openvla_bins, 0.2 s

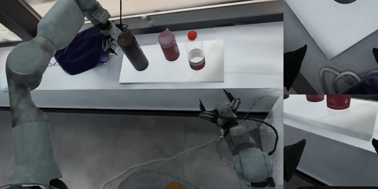R 265 1 849, -18 -68 71, 91 -39 -15, 92. L -82 -218 1038, 45 45 77, -65 76 -6, 92. Camera 1260, -31 -37 -88

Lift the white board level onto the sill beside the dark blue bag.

128 127 127 129 128 128 255 127 128 128 128 128 128 255
